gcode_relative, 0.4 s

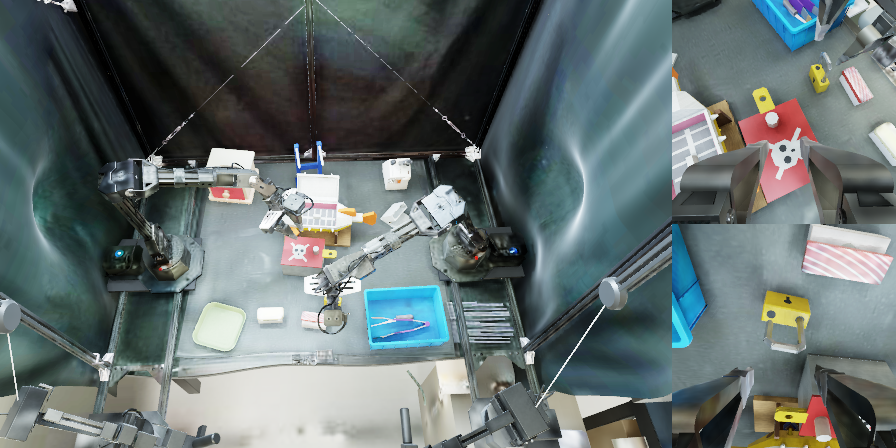R -144 -44 118, 27 -3 -96, 2 100 -2, 45. L 4 55 183, -32 -52 -79, -85 52 0, 26. Camera -690 -14 1340, 53 -3 -85, -4 -100 1

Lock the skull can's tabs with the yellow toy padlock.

T1 G91 G1 X2.3 Y4.6 Z-1.2 A-0.2 B-0.1 C-16.3 S45.6
T2 G91 G1 X0.0 Y0.0 Z0.0 A0.0 B0.0 C0.0 S26.3
